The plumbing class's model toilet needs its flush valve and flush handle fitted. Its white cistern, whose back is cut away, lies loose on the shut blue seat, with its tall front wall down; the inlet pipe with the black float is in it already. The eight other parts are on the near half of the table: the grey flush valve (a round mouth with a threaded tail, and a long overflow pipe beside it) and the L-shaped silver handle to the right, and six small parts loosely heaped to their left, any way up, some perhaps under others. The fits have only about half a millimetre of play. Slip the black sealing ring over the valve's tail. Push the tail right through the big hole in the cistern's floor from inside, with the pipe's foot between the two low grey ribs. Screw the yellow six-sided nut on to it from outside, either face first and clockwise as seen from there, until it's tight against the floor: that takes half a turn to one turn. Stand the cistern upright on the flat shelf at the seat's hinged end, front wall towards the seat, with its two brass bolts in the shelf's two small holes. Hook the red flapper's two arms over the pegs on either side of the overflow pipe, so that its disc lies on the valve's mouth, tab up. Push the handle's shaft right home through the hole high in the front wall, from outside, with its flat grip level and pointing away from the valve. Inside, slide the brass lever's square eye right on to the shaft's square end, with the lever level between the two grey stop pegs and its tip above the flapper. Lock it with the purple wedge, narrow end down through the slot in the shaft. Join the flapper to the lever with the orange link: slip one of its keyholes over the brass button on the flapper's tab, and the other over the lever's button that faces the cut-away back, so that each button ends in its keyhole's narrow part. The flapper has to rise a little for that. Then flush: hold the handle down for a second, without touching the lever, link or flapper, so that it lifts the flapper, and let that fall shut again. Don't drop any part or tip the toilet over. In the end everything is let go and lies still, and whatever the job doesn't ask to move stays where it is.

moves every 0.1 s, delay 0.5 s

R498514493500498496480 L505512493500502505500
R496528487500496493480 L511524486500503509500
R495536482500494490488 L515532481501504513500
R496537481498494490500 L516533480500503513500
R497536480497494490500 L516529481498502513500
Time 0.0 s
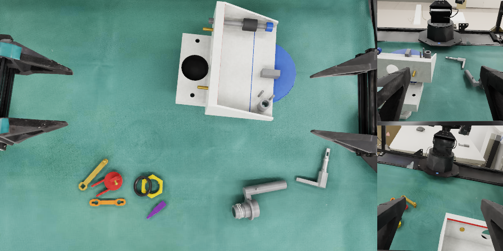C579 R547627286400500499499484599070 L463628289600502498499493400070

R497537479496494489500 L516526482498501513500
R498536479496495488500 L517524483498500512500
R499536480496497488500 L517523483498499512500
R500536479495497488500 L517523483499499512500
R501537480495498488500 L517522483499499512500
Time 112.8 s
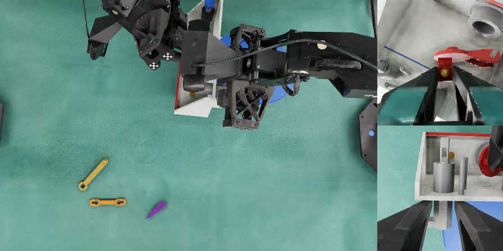C579 R517656300468594508510495599018 L511660315568562460508547588014

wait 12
L499502501
L497504502
L496504503499499500490
L495507503
L496505508
L498502513
L498502516
L500504517
L500506516
L500507513
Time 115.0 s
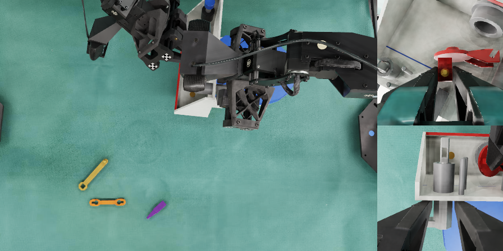C579 R517656300468594508510495599018 L511660314568561460509547588014

L499509506
L499509501
L499510499
L498513498
L498514499
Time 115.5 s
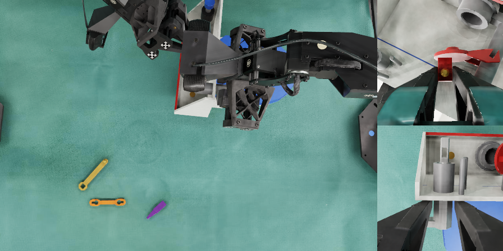C579 R517656300468594508510495599018 L510659319569561460509548587014

L499511500
L500509499500501502490
L499509499
L499508500
L500507500
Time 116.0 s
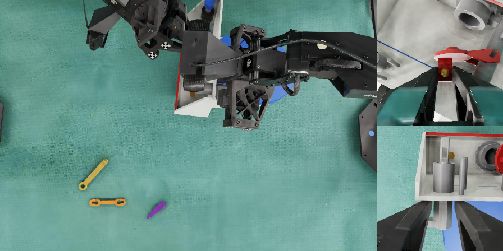C579 R517656300468594508510495599018 L510660319569561461509547588014

L500508500
L500508500
L500508500
L500505500
L500503501
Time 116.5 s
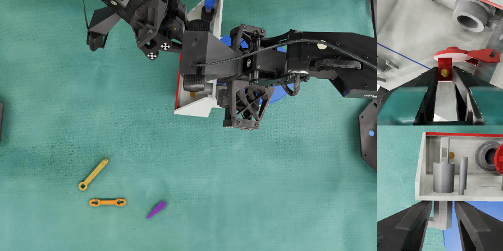C579 R517656300468594508510495599018 L510661319569561461509547588014

hold
hold
hold
hold
hold
hold
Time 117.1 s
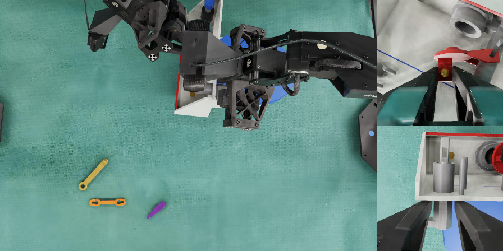C579 R517656300468594508510495599018 L510662319568562460509547588014

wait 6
L500501500
L499503500
L499504500
L499506500
L499508499
L499508499
L498509499
L498509499
L498510499
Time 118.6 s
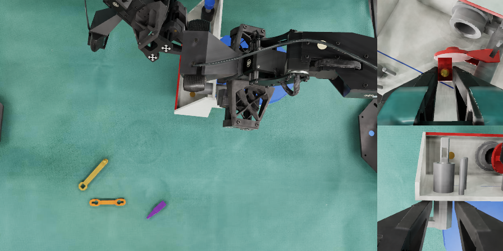C579 R517656300468594508510495599018 L510663319568562460509547588014

L498509499
L498509499
L498507500
L497507499
L497507499
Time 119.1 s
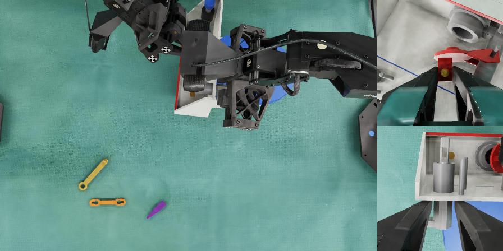C579 R517656300468594508510495599018 L510664319568562460510546588014

L498506499
L498506499
L498505499
L498505499
L498504499
L499503499
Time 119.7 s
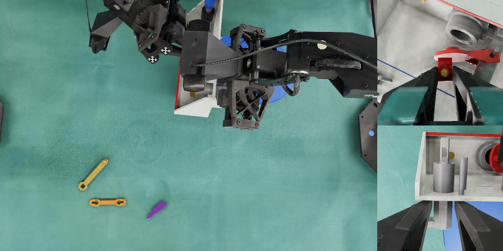C579 R517656300468595508510495599018 L510665319568561460510546588014

L498503500
L498503499
L498503499
L498503499
L499504498507500501490
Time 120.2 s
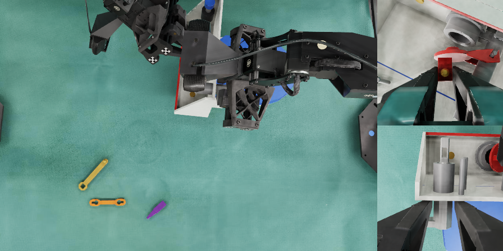C579 R517656300468594508510495599018 L510666319568561461509546588014

L499506496514501500490
L499507496519501500490
L498507496521501500490
L498508497522501499490
L499508497522501499490
L499505498515501499516
L498502499507501500516
L499499500503501500512
L502495502
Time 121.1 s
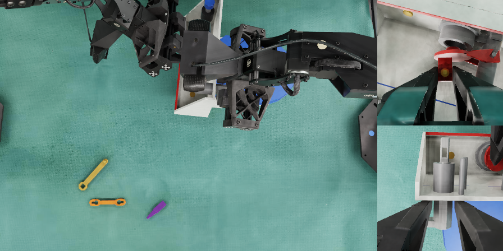C579 R517656300468595508510495599018 L510668318569569477509523597014

L502494501
L502494502
L502494501
L492484503
L481474505
